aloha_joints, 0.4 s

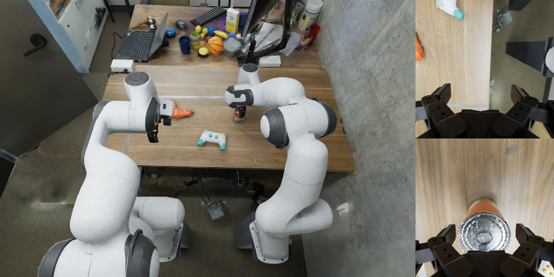R joints 5 31 5 -110 -4 140 57, 614 -136 87, -1 0 -100, -100 -2 1, 85. L joints 1 -42 0 -153 1 113 46, 334 258 332, 3 2 -100, -100 1 -3, 85. Camera -125 44 1156, 46 0 -89, 1 -100 1
[0.010, -0.727, -0.003, -2.665, 0.019, 1.965, 0.798, 1.00, 0.094, 0.533, 0.088, -1.922, -0.064, 2.439, 0.987, 1.00]

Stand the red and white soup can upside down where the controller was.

[0.010, -0.727, -0.003, -2.665, 0.019, 1.965, 0.798, 1.00, 0.102, 0.549, 0.078, -1.916, -0.065, 2.457, 0.989, 1.00]
